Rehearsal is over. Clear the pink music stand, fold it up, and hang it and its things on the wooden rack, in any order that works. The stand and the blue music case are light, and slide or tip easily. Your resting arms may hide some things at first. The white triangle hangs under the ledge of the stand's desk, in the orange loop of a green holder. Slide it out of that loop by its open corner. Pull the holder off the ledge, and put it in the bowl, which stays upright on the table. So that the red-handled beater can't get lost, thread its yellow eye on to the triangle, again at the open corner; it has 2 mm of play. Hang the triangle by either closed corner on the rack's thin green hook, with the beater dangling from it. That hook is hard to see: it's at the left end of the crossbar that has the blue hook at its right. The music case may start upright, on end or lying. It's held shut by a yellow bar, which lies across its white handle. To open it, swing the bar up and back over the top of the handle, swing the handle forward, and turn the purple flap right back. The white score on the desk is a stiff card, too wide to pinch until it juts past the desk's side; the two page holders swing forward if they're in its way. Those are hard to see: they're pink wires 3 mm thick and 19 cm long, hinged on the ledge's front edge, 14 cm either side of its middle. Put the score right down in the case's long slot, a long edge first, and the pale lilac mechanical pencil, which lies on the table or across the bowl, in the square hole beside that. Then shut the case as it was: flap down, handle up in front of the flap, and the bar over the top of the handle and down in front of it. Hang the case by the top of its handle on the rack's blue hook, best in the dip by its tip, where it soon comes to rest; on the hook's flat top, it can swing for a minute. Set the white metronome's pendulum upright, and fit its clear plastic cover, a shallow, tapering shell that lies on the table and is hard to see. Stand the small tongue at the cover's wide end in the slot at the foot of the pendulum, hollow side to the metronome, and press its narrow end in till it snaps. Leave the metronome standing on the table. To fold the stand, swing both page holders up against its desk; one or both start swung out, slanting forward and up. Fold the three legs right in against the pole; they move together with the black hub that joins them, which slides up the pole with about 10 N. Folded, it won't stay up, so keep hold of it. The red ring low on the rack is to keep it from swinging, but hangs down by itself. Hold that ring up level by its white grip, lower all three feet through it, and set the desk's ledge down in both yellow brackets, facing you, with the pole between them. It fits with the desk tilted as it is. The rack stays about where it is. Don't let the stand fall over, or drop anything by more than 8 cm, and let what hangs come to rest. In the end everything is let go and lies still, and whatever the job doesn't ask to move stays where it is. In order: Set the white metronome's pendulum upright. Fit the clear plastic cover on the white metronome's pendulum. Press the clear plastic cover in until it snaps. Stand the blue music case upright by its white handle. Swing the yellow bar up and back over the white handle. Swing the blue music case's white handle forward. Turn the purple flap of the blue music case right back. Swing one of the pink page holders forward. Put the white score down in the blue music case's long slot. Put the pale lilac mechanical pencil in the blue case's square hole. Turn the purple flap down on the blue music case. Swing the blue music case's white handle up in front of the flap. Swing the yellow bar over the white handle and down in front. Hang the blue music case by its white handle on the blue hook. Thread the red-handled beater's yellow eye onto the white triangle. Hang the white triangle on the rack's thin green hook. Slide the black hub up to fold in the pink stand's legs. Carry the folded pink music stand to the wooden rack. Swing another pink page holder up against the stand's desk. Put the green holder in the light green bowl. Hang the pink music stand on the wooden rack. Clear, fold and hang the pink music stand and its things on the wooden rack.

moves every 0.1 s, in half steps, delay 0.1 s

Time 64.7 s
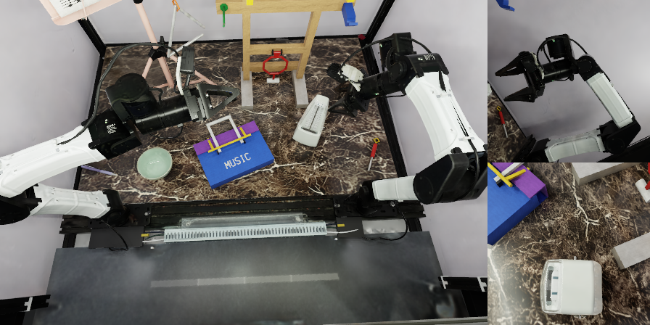C567 R564663368441576525539500592073 L494613339595500532518416449075

R498504499
R500504500
R500504500
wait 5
L499524513490496512500
L499548528481492526500
L496572540473488538500
L492584545467486543500
L486594543463484545500
L483598541462484547500
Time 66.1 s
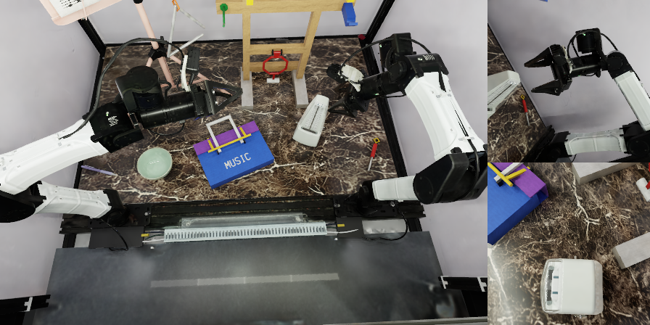C567 R564663368441576525539500592073 L494621345592517536532415458075

L478598538462482547500
L474600536462482547500
L469600533462480547500
L465598532462480547500
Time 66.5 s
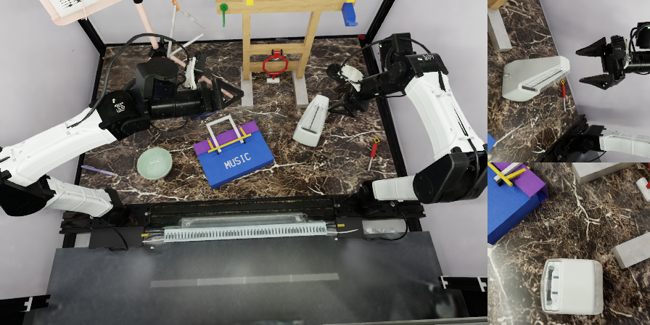C567 R564663368441577525539500592073 L492634351582542538553419475075

L461598532462480547500
L457596529461478546500
L455596526461478546487
L453596522462478547487
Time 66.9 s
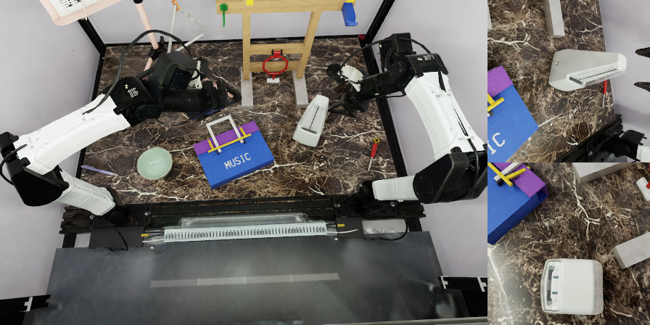C567 R564663368441577525539500592073 L488647357568564536571430493073

L449594520462478547482
L445592519462478547490
L442592520462476547484
L440590516462476547490
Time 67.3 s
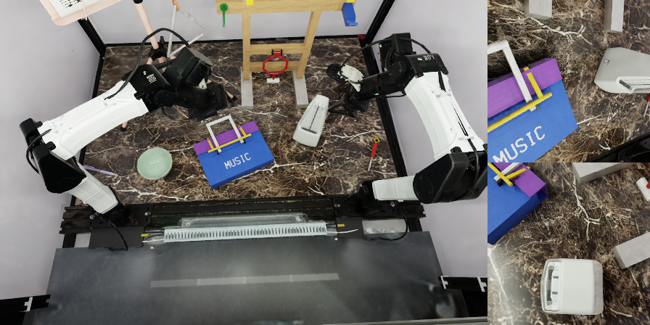C567 R564663368441577525539500592073 L484660362549582530584446510052

L437590512461476549484
L436588511461478549490
L435582508464478548490
L436574504467480543495
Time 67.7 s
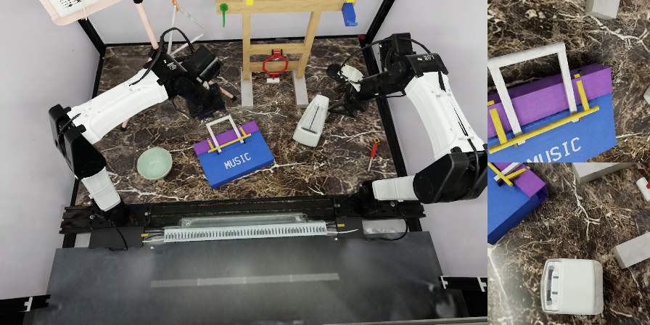C567 R564663368441577525539500592073 L478673366529594519591467526034

L440560497471482538500
L452534490480488527500
L459524490482488524500
L462520489486490522500
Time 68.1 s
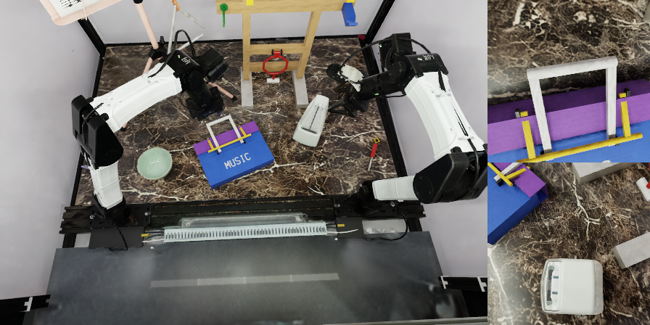C567 R564663368441577525539500592073 L473683368514599510592483534030

L464522493484490521500
L462526492484490521500
L464524493484490521500
L465518492487490520500
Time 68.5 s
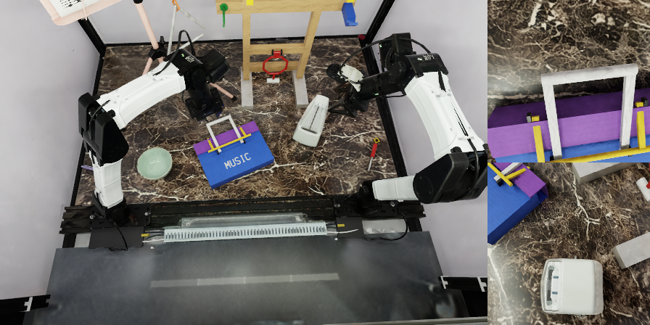C567 R564663368441577525539500592073 L471686369509599506592490537030

L468516491488492518500
L468516491488492518500
L469512489489492517500
L473508490490492515500
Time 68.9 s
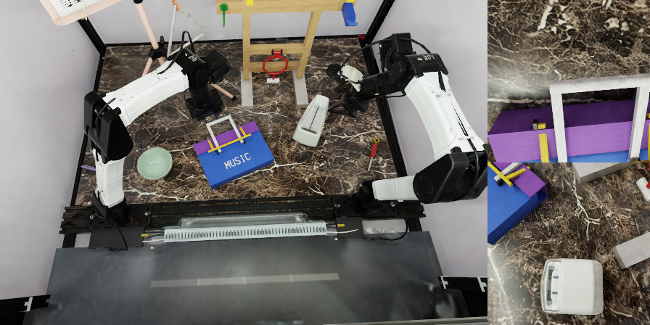C567 R564663368441577525539500592073 L470688370505600503592494539030

L475502486491494513500
L475500486492494512500
L477500488493496510500
L476500485493496510500
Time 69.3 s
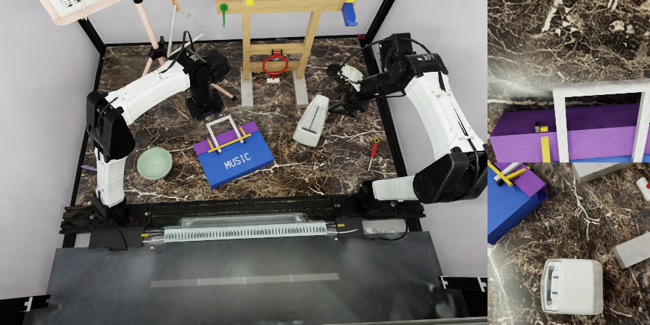C567 R564663368441577525539500592074 L469689370503600503592496540030

L480500487493496510500
L483500489495496508500
L490500493497498505500
L495502497
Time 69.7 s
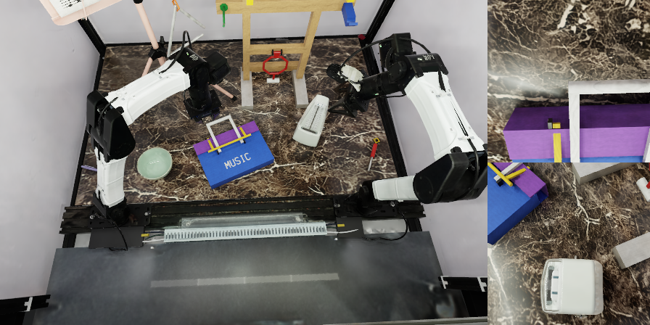C567 R564663368441577525539500592074 L467688369499600500591501542030

hold
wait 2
L502516501
L503532502
L503546502
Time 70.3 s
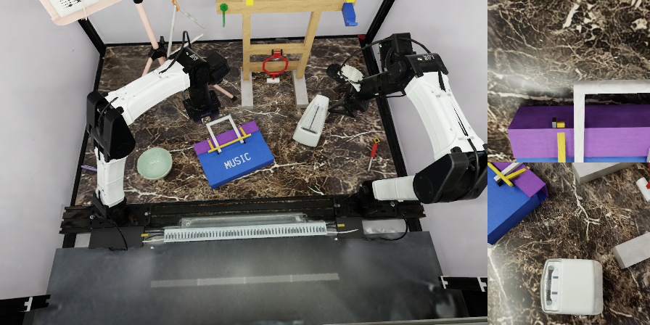C567 R564663368441576525539500592074 L466689368498600499591502542030

L505556503503500499500
L507556507
L510554511507500497500
L512550510508500495500
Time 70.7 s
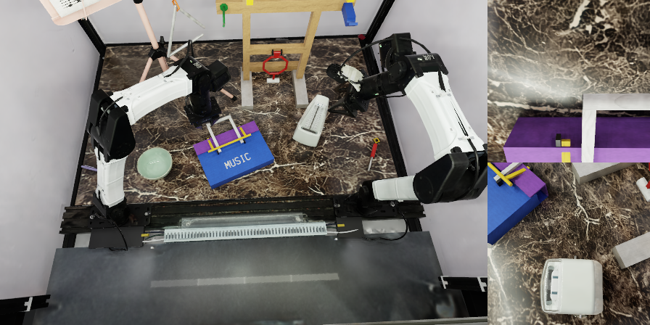C567 R564663368441577525539500592074 L465696368496600498591504542030

L512544510507500497500
L512540508505500496500
L512528508
L509526504
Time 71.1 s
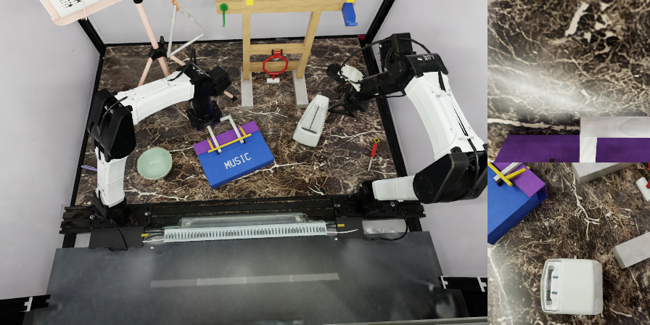C567 R564663368441577525539500592074 L466702368497600500591503542030

L508524503
L506528502
L504530500
L504530500503500499500
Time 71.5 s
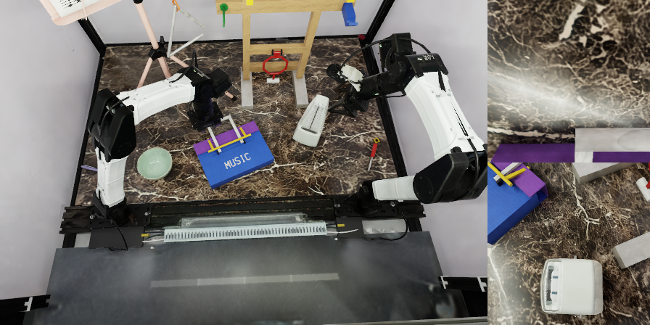C567 R564663368441577525539500592074 L466704369498600501591502542030

L504524500
L504518500
L506512499
L504510498
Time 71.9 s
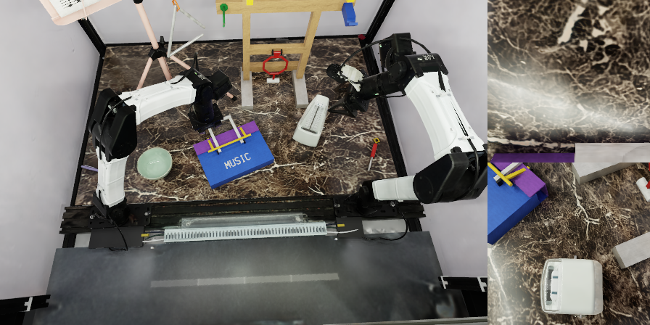C567 R564663368441577525539500592074 L466706369498600501590502543030

L502510497
L502510497500502500470
L504508498500502500470
L504504498500502500484
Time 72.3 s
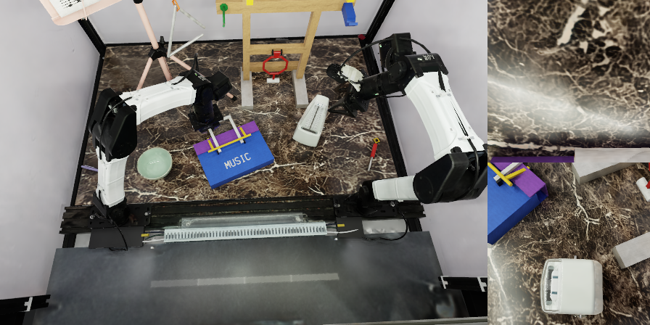C567 R564663368441577525539500592074 L466707369498600502590501543014

L502504497500502500490
L502504497500500500490
L501504498500500500490
L501504498
L501504498
L501504498
L500504500
L500504500
L500504500
L501504498
L500504500
L502480501506502502490
L502456501512504500490
L505436503523508501490
L507414504535512501490
L511398505545516500490
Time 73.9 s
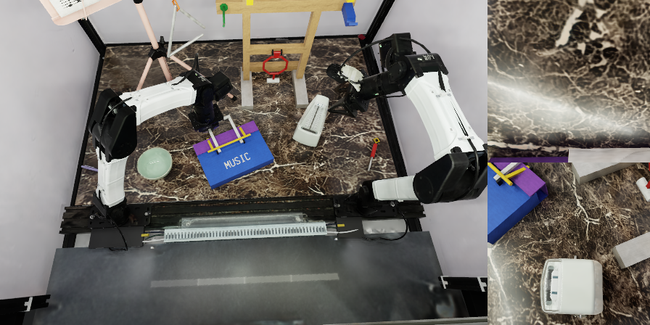C567 R564663368441577525539500592074 L467706369496600505591501542011

L511388505549518498490
L512384508549518494490
L514386511550518492490
L516388513550518492490
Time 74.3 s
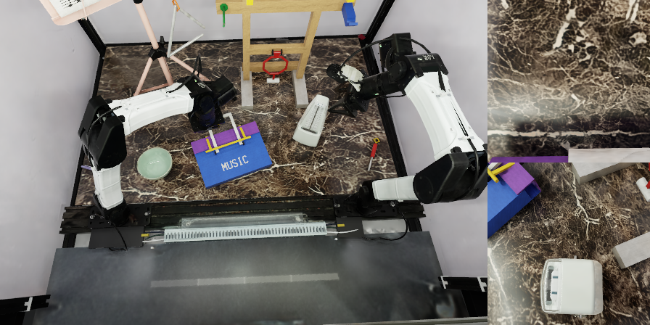C567 R564663368441577525539500592074 L467697368493597523594499535011

L520388510551518490490
L521390509551518490490
L518390509553518489490
L517390511554518490490
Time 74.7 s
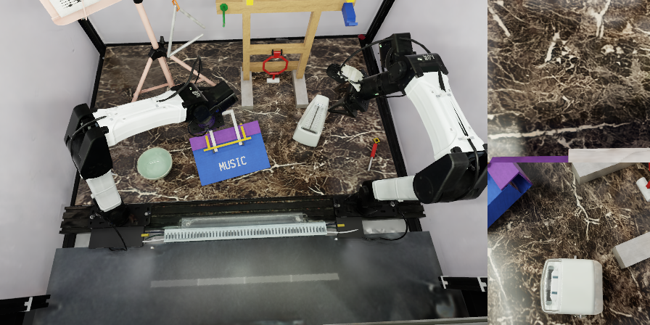C567 R564663368441577525539500592074 L469689366495591541597494525011

L517392511554516490490
L517394511557516489490
L518396509557516489490
L516398508558516488490
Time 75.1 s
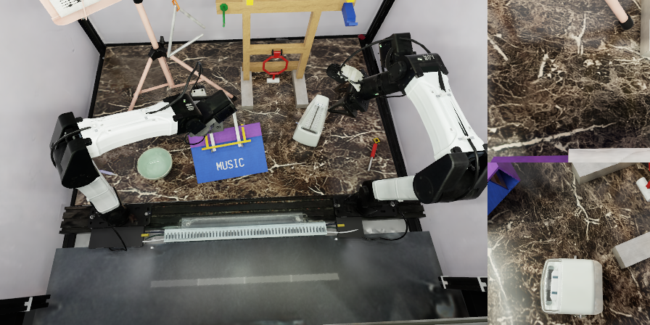C567 R564663368441577525539500592074 L470682364499582557599491514011

L516396508560514489490
L515400507560514489490
L513402506560512489490
L512404503561512487490
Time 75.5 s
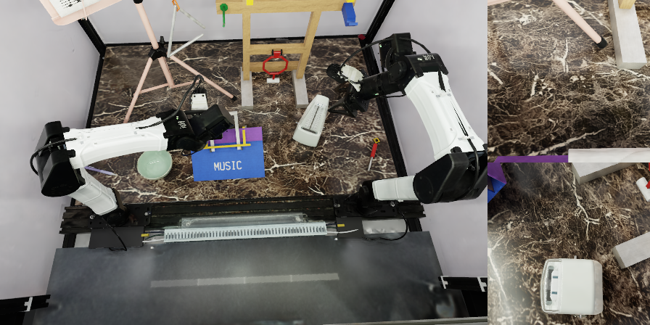C567 R564663368441577525539500592074 L471677361505569572600490502011

L511406502561510487490
L512408500559510486490
L511410498559510486490
L510414495557510485490
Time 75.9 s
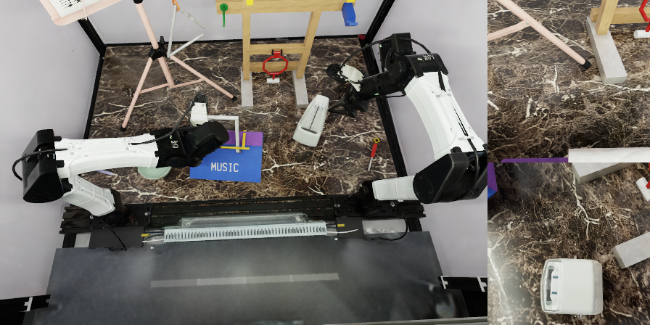C567 R564663368441577525539500592074 L472674359513553584599492490011

L508416491557510485490
L508420491557510482490
L508424488557508482490
L507428490554508480490
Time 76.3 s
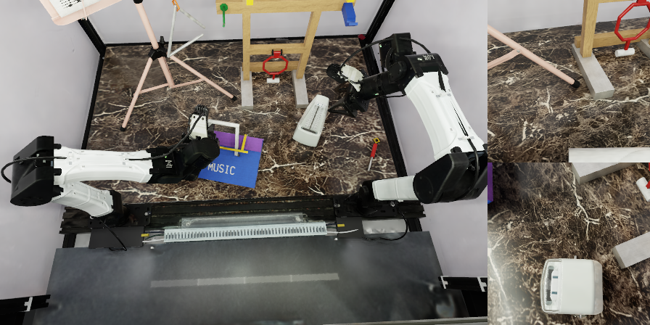C567 R564663368441577525539500592074 L473673355521534591598497478011

L504432491548506481490
L500438493540504483490
L503444492536504485490
L504452491534504488490
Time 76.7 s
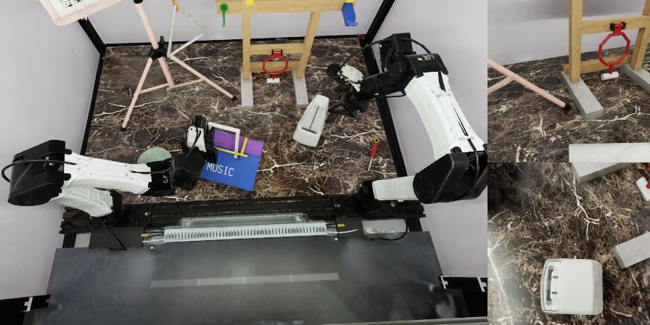C567 R564663368441577525539500592074 L473670352529516594596498471011

L502460489533504490490
L502462489529504492490
L502466494522502492490
L502468497515502495490
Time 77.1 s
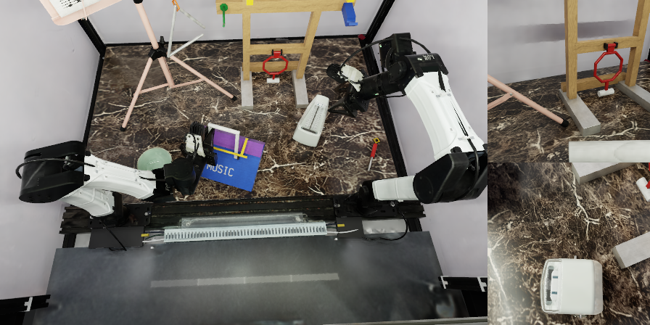C567 R564663368441577525539500592074 L473669350531503595595498469011

L503470499509502497490
L503470499507502497490
L504472500507502497490
L504474500507502497490
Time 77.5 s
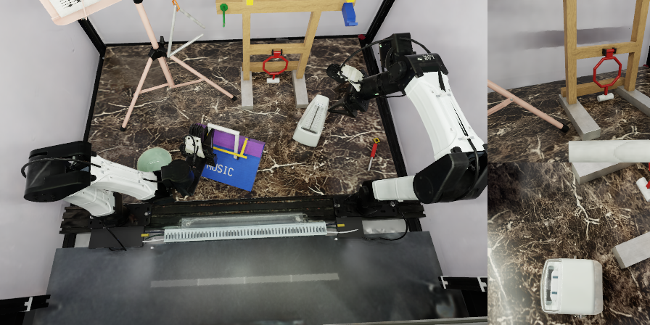C567 R564663368441577525539500592074 L473669350531500595595499469011

L504476500505502496490
L503480499
L502484501502500494490
L503486499500500493490
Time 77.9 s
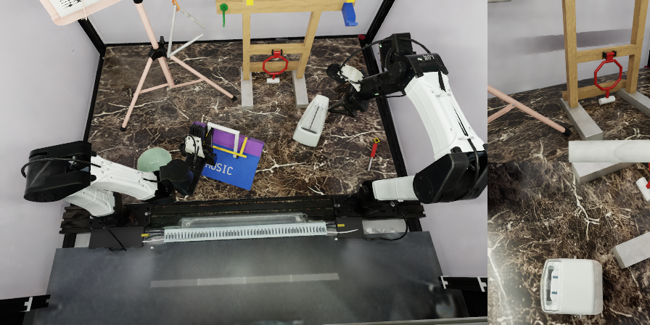C567 R564663368441577525539500592074 L473667350531499595595502469011

L503486499500500493490
L503488499500500493490
L503488499500500493490
L503488499500500493490
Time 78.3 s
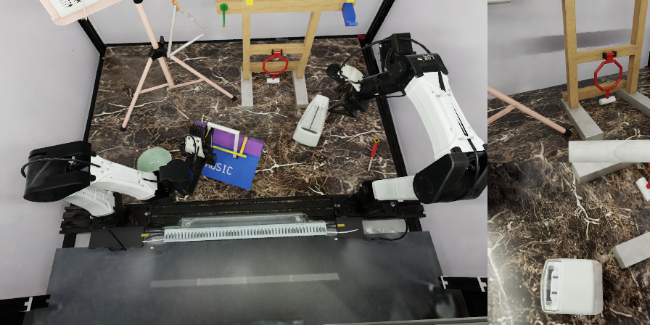C567 R564663368441577525539500592074 L473667350531499595595502469011

L503490499500500493490
L502492501499500494490
L500496500
hold
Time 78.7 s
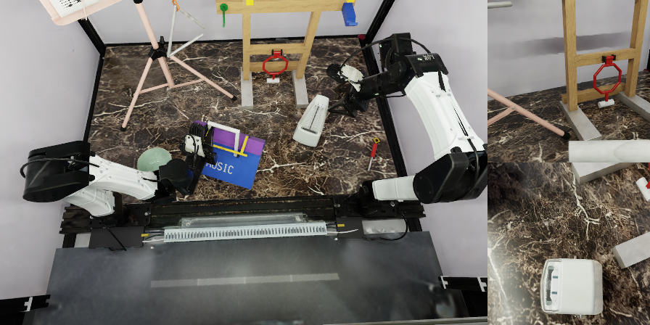C567 R564663368441577525539500592074 L474666350531498595595501469011

hold
hold
hold
hold
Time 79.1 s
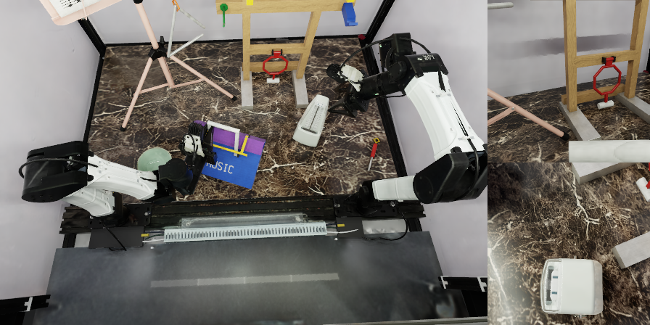C567 R564663368441577525539500592074 L473665350531498595595500469011

hold
hold
L509500523
L517500547
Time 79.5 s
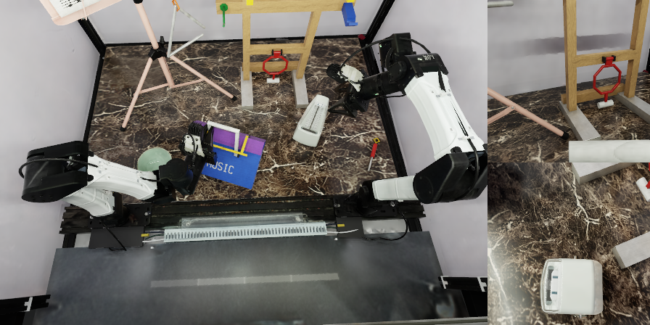C567 R564663368441577525539500592074 L474666350531498595595499469011

L526500567
L531510577
L536520573501508506490
L541522569500510507490
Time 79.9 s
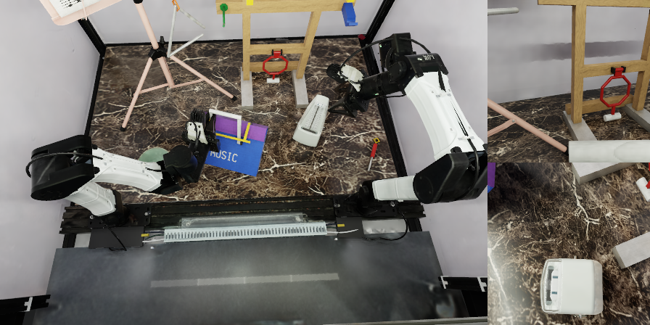C567 R564663368441577525539500592074 L475663360527497596596497473011

L541518569500510504490
L543512570501510503490
L537516564500510500490
L532524557501510503490
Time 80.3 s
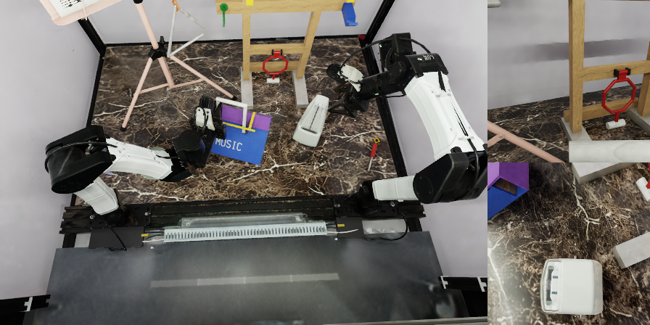C567 R564663368441577525539500592074 L480664371528497596596498472011

L524538537500508504490
L517542518501508503490
L512530508500506500490
L508514503501506498490
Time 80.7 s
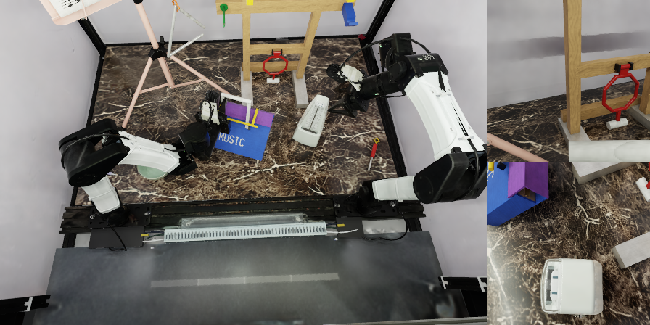C567 R564663368441577525539500592074 L482668376530499595595499470011

L499510490
L496508476
L490506465
L482504455
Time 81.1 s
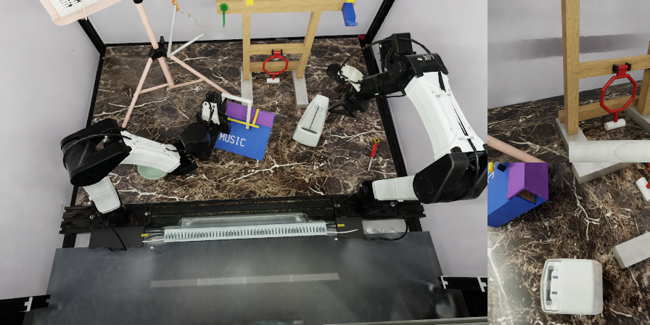C567 R564663368441577525539500592074 L483669376531498595595498469011

L477504447
L476502449
L477502466
L476500470
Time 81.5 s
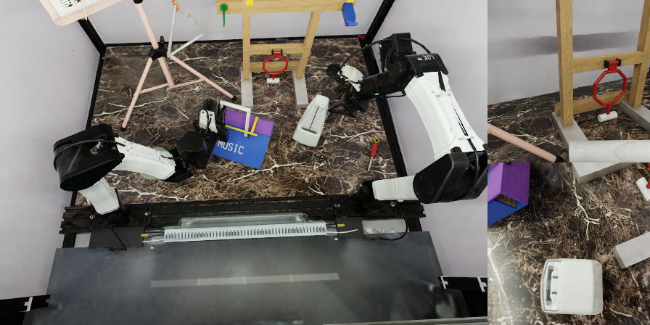C567 R564663368441577525539500592074 L482669369533499594594499467011

L477500473
L476500470
L479500477
L483500479
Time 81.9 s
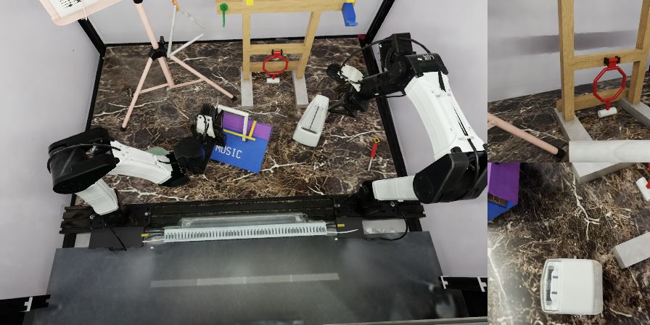C567 R564663368441577525539500592074 L480669365533499595595499467011

L482500484
L480502480
L482500476
L482500476
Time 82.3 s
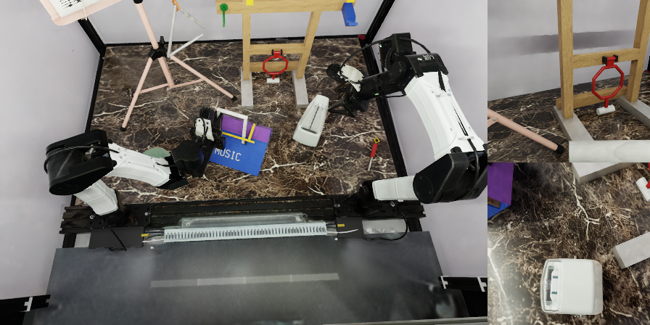C567 R564663368441577525539500592074 L479669363533499595595499467011

L485500483
L485500490
L484500495
L486500496
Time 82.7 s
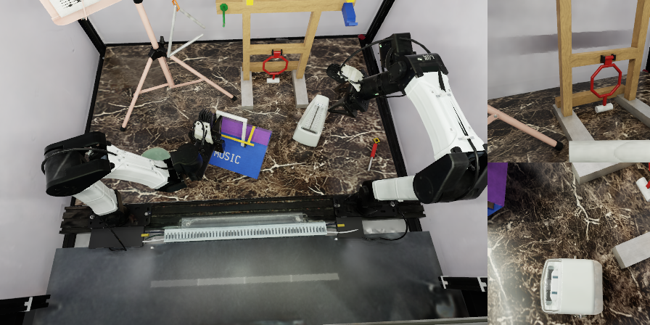C567 R564663368441577525539500592074 L479669361533499594594499467011

L486500496
L488500497
L492500497
hold
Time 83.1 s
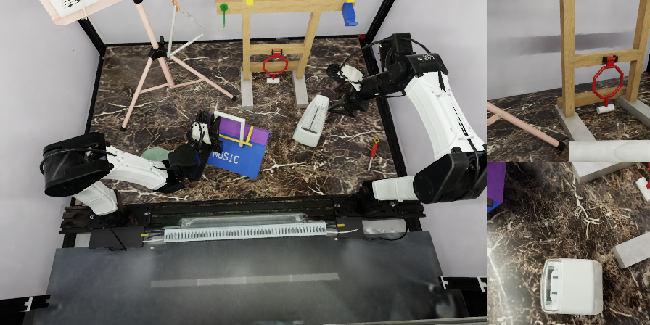C567 R564663368441577525539500592074 L477668360532498595595498468011

hold
hold
hold
R476486489513492509500
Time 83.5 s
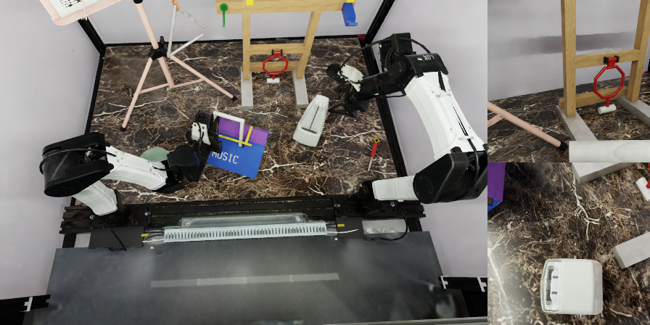C567 R564663368441577525539500592074 L477668360532498595595498468011

R453474481525484516500
R430468469534474524500
R412458460539468532500
R406464458535466537500
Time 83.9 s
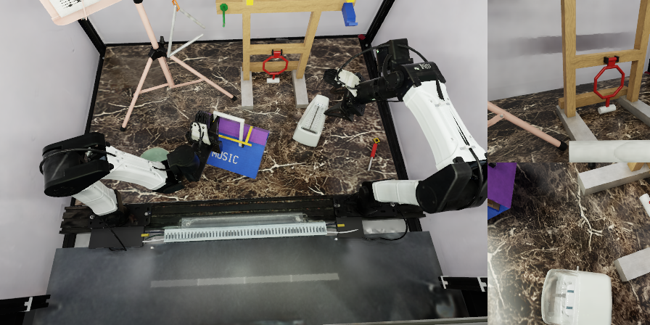C567 R559662366436572528533493594074 L477668360532498595595498468011

R404476457529466540500
R427480469522472533500
R428484468519474534500
R427486462518472535500
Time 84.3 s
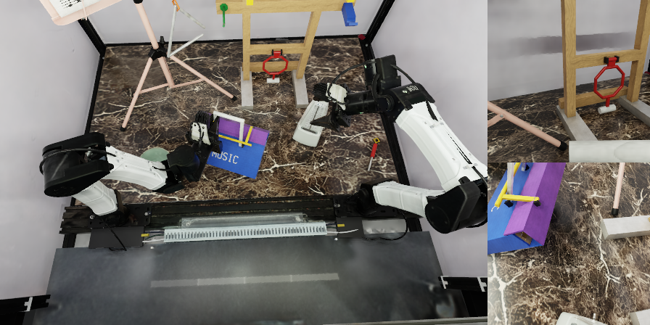C567 R547662359423559525520485597074 L477668360532498595595498468011

R432490458514474533500
R431496453510472535500
R432496454507474538500
R433500452504476538500
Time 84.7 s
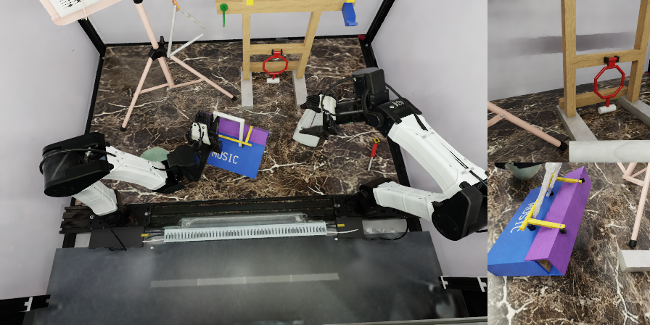C567 R538665353414548517510483598074 L477668360532498595595498468011

R436512452489480538500
R440514456481486540500
R456504469484492532500
R464510479474498529500
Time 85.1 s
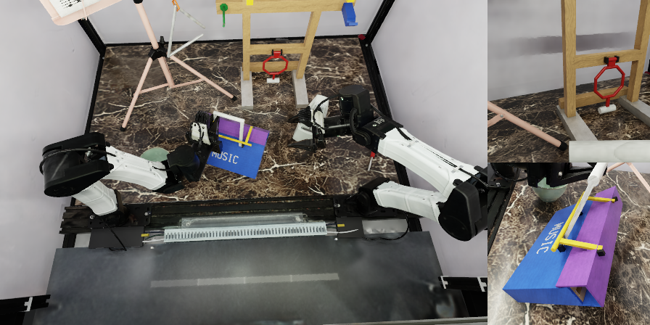C567 R530673345407537506503491600074 L477668360532498595595498468011

R469510489468502527500
R473526490458506525500
R477536488451508521500
R479526491451512521500
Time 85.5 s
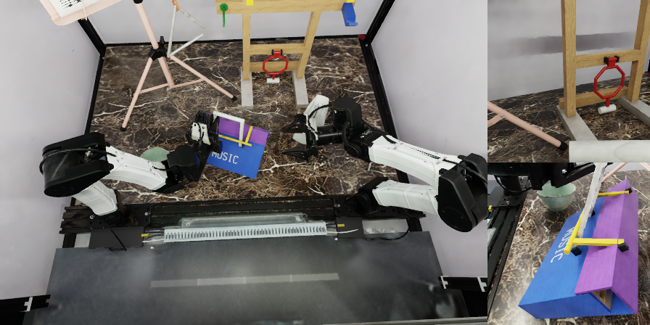C567 R527680343405530503507510599074 L477668360532498595595498468011

R482518495454514520500
R482518498452516519500
R484518499453516517500
R483516504453518517500
